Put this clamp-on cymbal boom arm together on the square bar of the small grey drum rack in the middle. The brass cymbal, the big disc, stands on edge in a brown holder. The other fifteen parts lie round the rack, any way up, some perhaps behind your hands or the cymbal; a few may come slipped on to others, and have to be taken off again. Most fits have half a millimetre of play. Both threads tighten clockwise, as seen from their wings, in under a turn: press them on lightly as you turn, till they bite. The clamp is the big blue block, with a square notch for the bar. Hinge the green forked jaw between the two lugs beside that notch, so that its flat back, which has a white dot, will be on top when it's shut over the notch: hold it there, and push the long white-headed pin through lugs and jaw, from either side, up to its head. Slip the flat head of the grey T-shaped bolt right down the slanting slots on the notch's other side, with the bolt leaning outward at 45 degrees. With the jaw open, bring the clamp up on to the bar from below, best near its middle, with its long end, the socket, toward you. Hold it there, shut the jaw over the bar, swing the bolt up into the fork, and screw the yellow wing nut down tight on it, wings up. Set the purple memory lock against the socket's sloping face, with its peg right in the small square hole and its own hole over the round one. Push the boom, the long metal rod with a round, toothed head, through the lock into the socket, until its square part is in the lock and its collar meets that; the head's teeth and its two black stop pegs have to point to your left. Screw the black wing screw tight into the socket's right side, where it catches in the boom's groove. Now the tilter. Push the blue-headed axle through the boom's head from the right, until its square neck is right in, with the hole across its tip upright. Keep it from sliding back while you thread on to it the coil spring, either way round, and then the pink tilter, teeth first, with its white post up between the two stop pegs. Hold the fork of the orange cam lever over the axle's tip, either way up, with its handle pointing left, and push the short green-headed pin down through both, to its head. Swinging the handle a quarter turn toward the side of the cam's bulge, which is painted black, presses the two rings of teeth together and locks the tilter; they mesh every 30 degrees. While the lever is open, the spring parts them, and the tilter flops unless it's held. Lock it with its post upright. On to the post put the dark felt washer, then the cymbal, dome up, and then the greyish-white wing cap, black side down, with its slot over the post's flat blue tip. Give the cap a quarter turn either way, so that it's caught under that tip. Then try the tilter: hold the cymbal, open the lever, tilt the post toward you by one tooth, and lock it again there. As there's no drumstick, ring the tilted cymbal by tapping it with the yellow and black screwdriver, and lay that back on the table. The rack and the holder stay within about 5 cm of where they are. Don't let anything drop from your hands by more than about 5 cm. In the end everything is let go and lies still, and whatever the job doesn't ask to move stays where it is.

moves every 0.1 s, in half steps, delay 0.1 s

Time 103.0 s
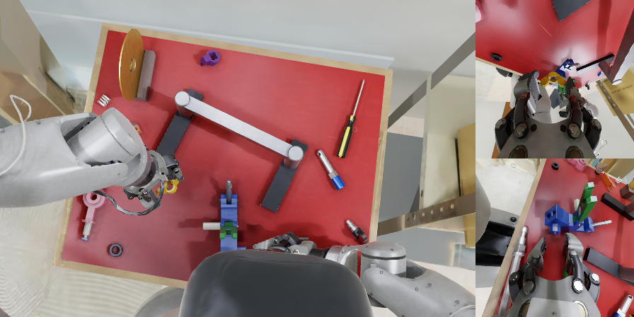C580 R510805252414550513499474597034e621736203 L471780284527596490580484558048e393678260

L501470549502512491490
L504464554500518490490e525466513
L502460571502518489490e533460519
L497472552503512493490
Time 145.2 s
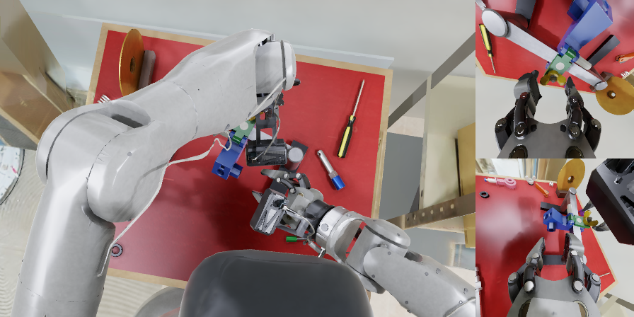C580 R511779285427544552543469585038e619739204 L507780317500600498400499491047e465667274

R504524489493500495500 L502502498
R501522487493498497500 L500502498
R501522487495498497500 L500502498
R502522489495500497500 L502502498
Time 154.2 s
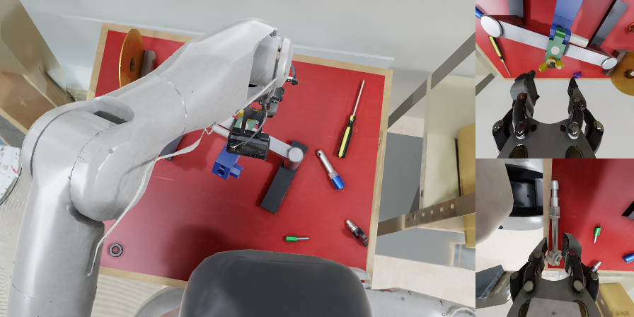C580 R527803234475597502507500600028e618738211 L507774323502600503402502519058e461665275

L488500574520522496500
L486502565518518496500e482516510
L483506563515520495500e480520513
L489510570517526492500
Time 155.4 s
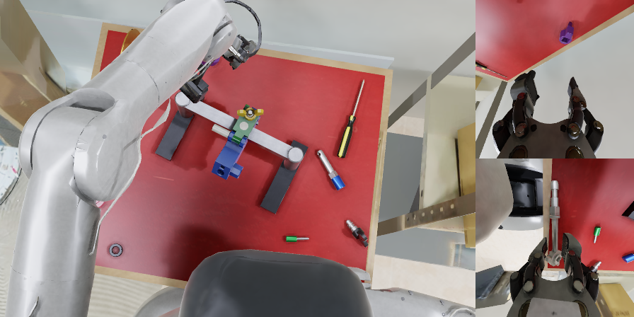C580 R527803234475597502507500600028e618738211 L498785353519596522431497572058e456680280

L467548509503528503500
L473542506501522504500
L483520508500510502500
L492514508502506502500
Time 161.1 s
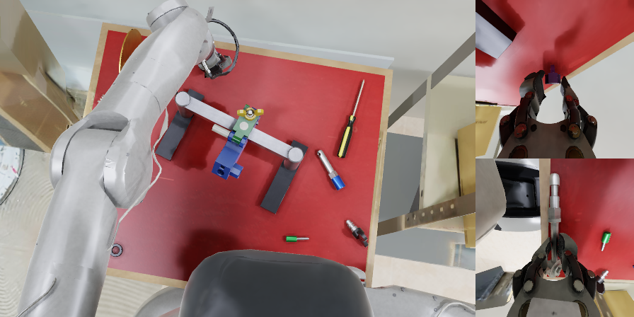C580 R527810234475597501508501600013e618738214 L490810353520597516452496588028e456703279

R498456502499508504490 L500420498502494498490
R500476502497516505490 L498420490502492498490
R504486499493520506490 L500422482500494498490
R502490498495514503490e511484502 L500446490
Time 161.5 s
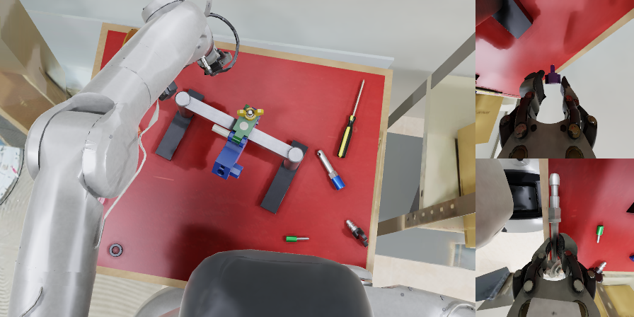C580 R527804234473596500515504599013e619736214 L490796351521596517449496586028e454687281

R504494499495518503490e513482501 L501448485497484497490
R503494495491524506490 L499442476495474495490
R505496495491520506490 L501442479497478495490
R503496497489524507490 L502452481494474493490e470456492
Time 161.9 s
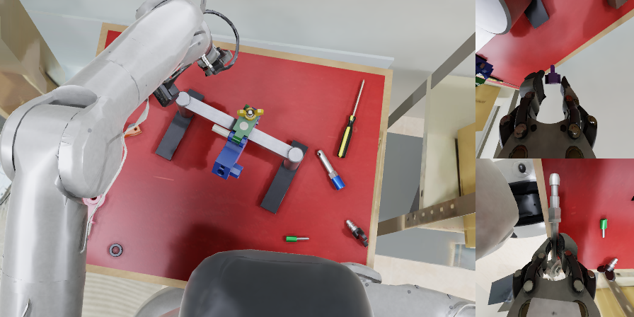C580 R527803233470595499528510595013e621733213 L490785347521596517439499580028e451675280

R501494496488534509490 L500460473492466492490e465460491
R500494500486536509490 L502460473493462489490
R500492498486534509490 L502464473492464492490
R497490507488536509490 L503468475492464492490
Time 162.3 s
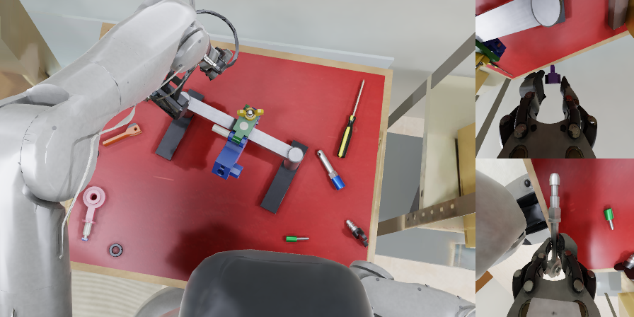C580 R526801233463593497548522585013e623732209 L490778342521596518422506562028e445667278

R495488507486536509490 L503470475494462491490
R492486508486536509490 L503472475494462491490
R492488510486536509490 L503472475492464490490
R490488510486534509490 L503472477492464490490
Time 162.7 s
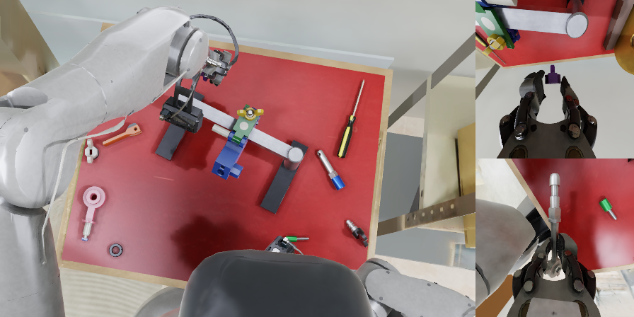C580 R525799234456590498566534567013e624731206 L490773337521596519408513538028e441661275

R490488512486534509490 L501472477494462491490
R487486515488536509490 L503474475494462491490
R485484518487536507490 L502478473492462492490e461492492
R481482517486534509490 L503480475492464490490e459498493
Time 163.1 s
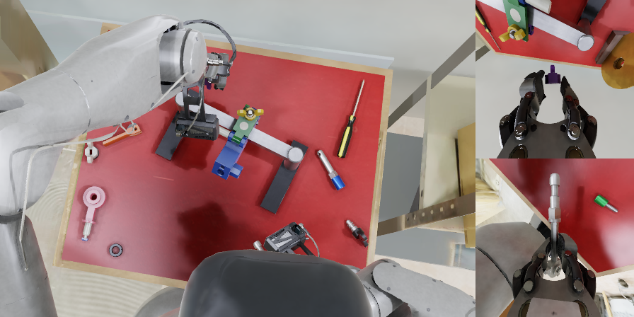C580 R522797237450587501578544544013e624732203 L489768332521596520402519511028e436658273

R475480518486534511490 L505482474493464487490
R476480520486536511490 L502486473492462492490
R474480520486536511490 L502488473492462492490
R470478521486534509490 L505488474493464489490
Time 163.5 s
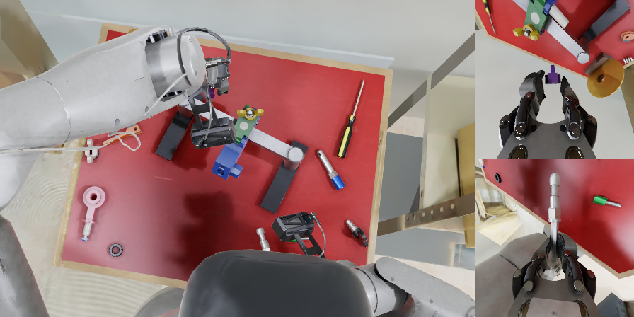C580 R518793241445584506583553517013e622735202 L489765327522595521405525482028e429657272

R468476522486534509490 L500490473492464490490
R466474524488532511490 L501492475492466492490
R469478519490528510490 L501494479494470493490
R474480514492522508490 L502496481494478493490e481506496
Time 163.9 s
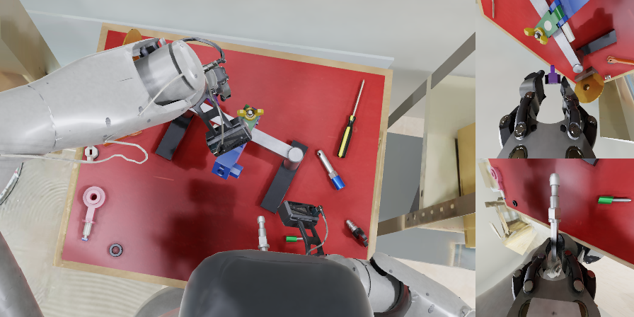C580 R512789246443581512581558492013e618741201 L489764323522595522414530458028e425657271

R479482509494516508490 L501498485497482495490
R488488509497512503490 L500500490497486497490
R496492509498510498490e518464555 L502500489497488497490
R496492509498508498490e509476541 L500500492497488497490
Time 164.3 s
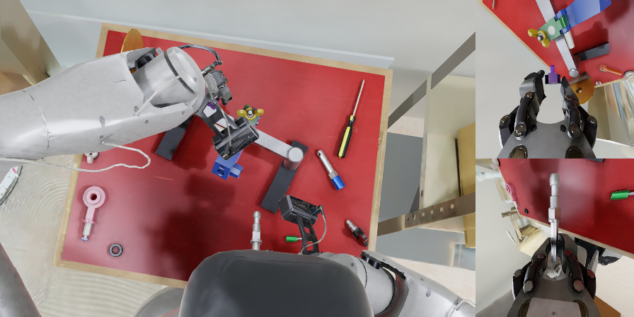C580 R508786248440579515576562479013e618740206 L489764320522595523421531447028e422658271

R494490510498508500490 L500500490497490497490
R492490508497510503490 L500498492497490497490
R491492504497506503490 L501498494497490497490
R494494499 L502496498
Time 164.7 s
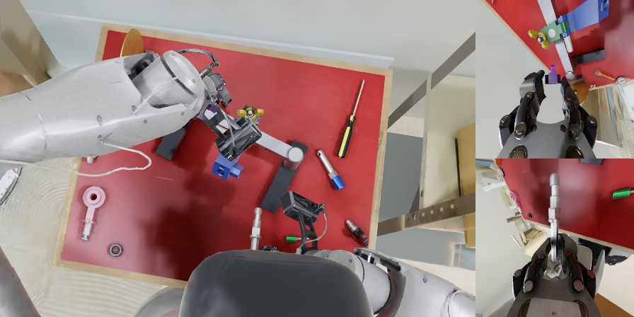C580 R507784250440579517574562472013e618738211 L489764318522595522426531440028e421658270

hold
hold
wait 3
R488486509495516503490 L500500490497486497490
R473472518489530507490 L500502480494470493490
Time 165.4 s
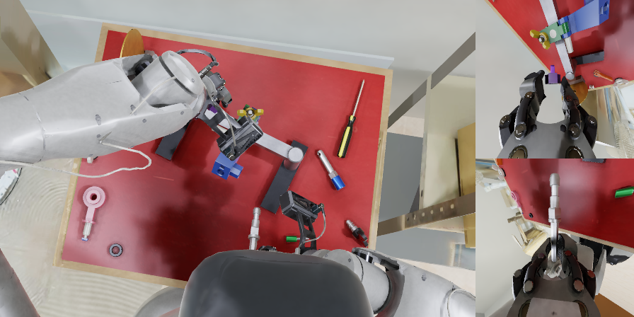C580 R506784250440579517572562469013e617738212 L489764318523595523429532438028e421658270

R464462524488532511490 L500502473492464492490
R460458523488534511490 L500502473492464492490
R461458525486536511490e453540519 L500504473492464492490
R458454522487534513490e453532527 L500504471492464492490e479514499
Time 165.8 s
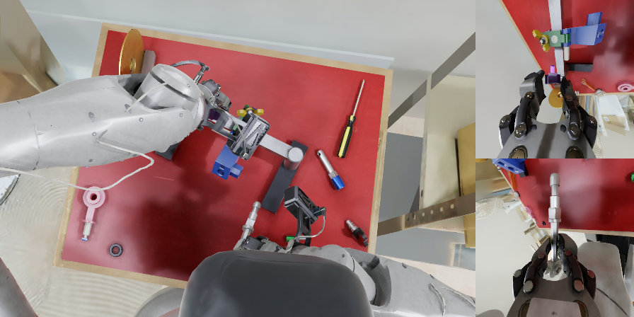C580 R500777255442577524558561446013e612744215 L489764313522595524449532420028e419658269

R475470518494520508490 L500506471492464490490e475518499
R487486507 L501508469492464490490
R498498502e513476524 L499510469492464492490
Re519468531 L501510469492464490490
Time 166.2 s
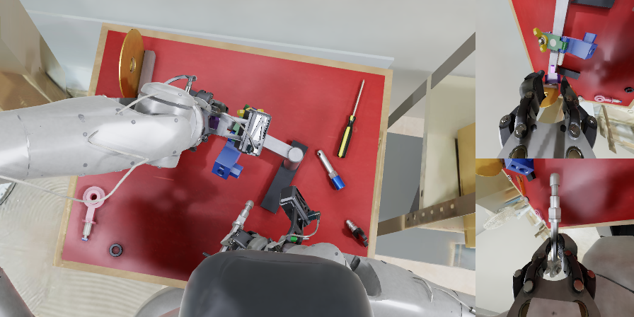C580 R496773257441576527549561437013e607747219 L489765308522594525476530408028e415660269

R505502503 L501512469492464490490
R503500503 L499512467490464490490
Re513476520 L501512467490464490490e478528503
Re514470526 L499514469492464492490e478532503
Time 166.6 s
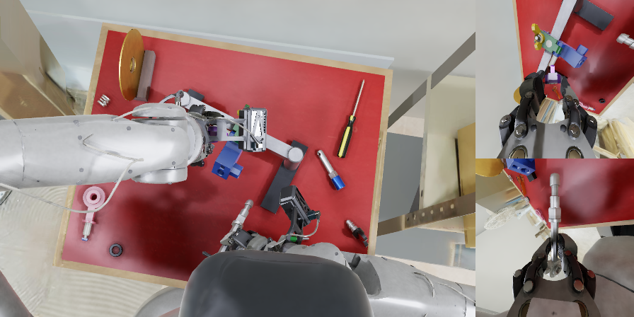C580 R495772257441576528548561437013e609743223 L489767302522594526504526403028e413662269

R505502503 L502516465492464490490
R505502503 L502518465490466490490
L501518467490466490490
Re510478516 L501518469491464488490
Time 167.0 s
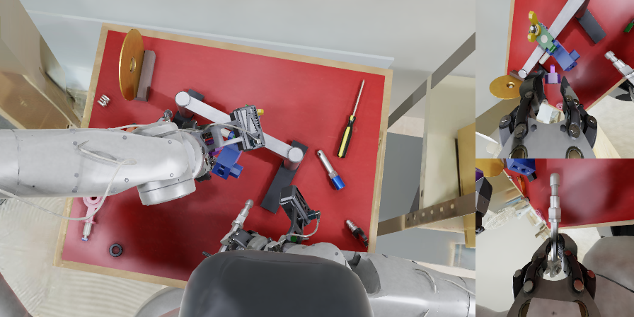C580 R496773257441576528549561437013e610739226 L489770296522594527531519407028e409668270

Re509474521 L500518465491464488490
R503502503 L500518465490464490490
L503518467492464490490
L503518467492466490490e480550500
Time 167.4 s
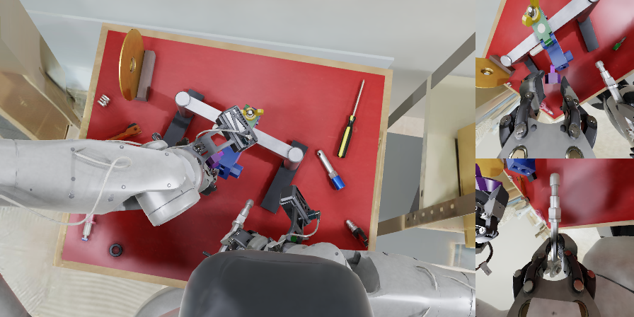C580 R496773257441576528549561437013e611736228 L489773291521594527557511418028e407674270

Re505484511 L502520465489466488490e479556499
Re507480513 L502522465489464488490
R505500503 L503526469492468490490
R502500502 L504528470492474492490
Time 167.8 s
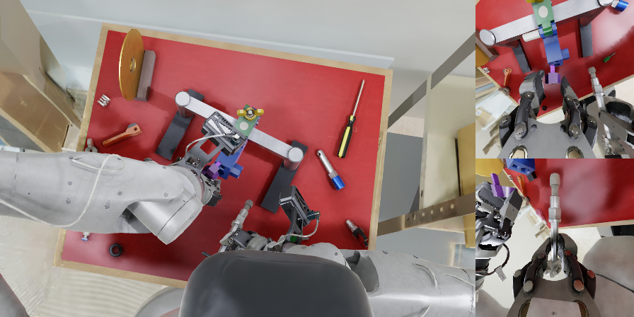C580 R496773257441576528549561437013e612734230 L489776285521594528576502436028e403683270

L501526475494478493490
L501514485497488495490
L503512495497494497490
Re504486507 L505514503498494498490
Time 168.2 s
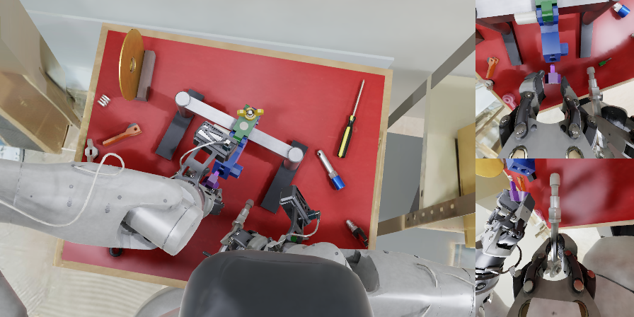C580 R496773257441576528549561437013e612734230 L489780281522594528584496446028e402691270

Re504486509 L505516505498492498490
L507514505500494498490e512500508
L507514503500494498490e514496509
L505516503498496498490
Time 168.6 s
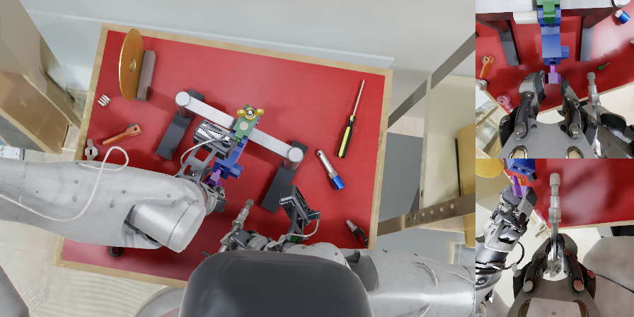C580 R496773257441576528549561437013e612732231 L491783282522594528587494450028e403692270

L503512503
L500508502
hold
hold
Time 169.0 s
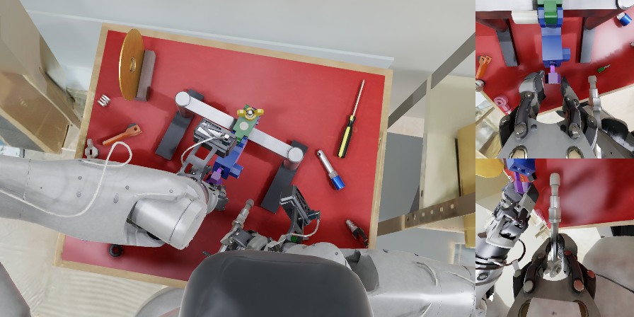C580 R496773257441576528549561437013e612732231 L491784283522594527587493452028e404693271

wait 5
L502500502
L502498502498498500490
L503502505
L507504511e517486511
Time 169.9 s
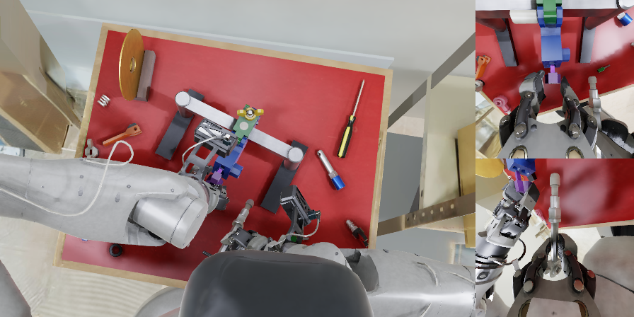C580 R496773257441576528549561437013e612732231 L491785283522594527588493452028e405692271

L507506511e519482512
L503504516
L503504514
L503506516
